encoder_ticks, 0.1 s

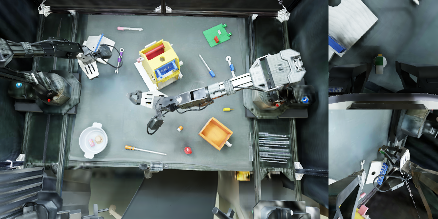R joints 12 16 13 -75 23 -16, -40 103 162, 20 80 -56, -14 59 80, 62. L joints 35 -14 62 3 41 4, 109 327 27, 2 1 -100, -88 -47 -2, 39. Camera -267 -11 1064, 19 0 -98, 2 -100 1
2189,2233,2197,1189,2315,1868,62,2448,1892,2750,2082,2509,2091,39

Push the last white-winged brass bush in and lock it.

2189,2233,2197,1189,2315,1868,63,2449,1888,2759,2084,2508,2086,39
